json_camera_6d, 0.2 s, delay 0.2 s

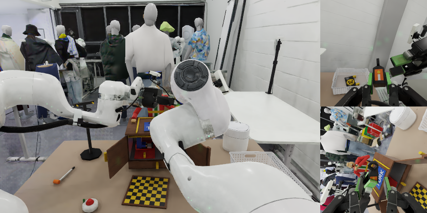R 101 -22 740, 12 12 99, 35 92 -15, 50. L 89 -13 788, 92 14 -36, -36 -1 -93, 27. Camera 623, -1 -94 -33
{"right": {"position": [0.101, -0.022, 0.740], "rotation": [0.930, -0.362, -0.067, 0.349, 0.924, -0.153], "gripper": 0.050}, "left": {"position": [0.089, -0.013, 0.788], "rotation": [0.132, -0.991, -0.035, -0.358, -0.015, -0.934], "gripper": 0.027}}

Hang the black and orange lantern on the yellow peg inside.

{"right": {"position": [0.102, -0.019, 0.759], "rotation": [0.930, -0.363, -0.062, 0.350, 0.924, -0.153], "gripper": 0.050}, "left": {"position": [0.089, -0.013, 0.788], "rotation": [0.131, -0.991, -0.036, -0.359, -0.013, -0.933], "gripper": 0.000}}
